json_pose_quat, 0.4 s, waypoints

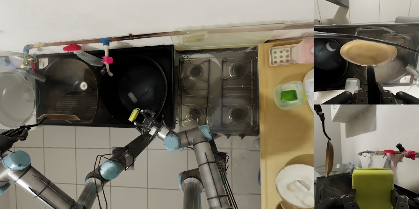R 343 135 258, 48 87 -12, 87 -49 -1, 59. L 297 621 505, 38 -1 -93, 2 100 0, 20. Camera 460 -206 1320, -5 20 -98, 0 -98 -20
{"right": {"position": [0.343, 0.135, 0.258], "rotation": [0.339, -0.646, -0.376, -0.571], "gripper": 0.059}, "left": {"position": [0.297, 0.621, 0.505], "rotation": [0.191, 0.012, 0.981, -0.001], "gripper": 0.020}}

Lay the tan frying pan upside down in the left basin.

{"right": {"position": [0.343, 0.135, 0.257], "rotation": [0.342, -0.642, -0.374, -0.576], "gripper": 0.019}, "left": {"position": [0.299, 0.630, 0.500], "rotation": [0.194, -0.003, 0.981, 0.002], "gripper": 0.000}}
